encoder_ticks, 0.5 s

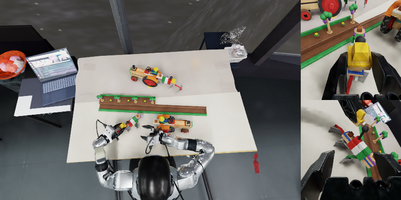R joints -52 -53 62 -39 27 23 3, 238 60 130, 35 88 -32, 83 -13 54, 60. L joints -2 37 31 -25 -22 41 -66, 276 184 119, 66 -68 -33, -71 -70 3, 30. Camera 77 4 1031, 37 1 -93, -3 -100 -2
1457,1445,2752,1603,2352,2314,2078,60,2025,2464,2395,1763,1802,2519,1297,30

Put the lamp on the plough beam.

1457,1445,2752,1603,2352,2314,2078,60,1986,2481,2330,1829,1828,2465,1275,17
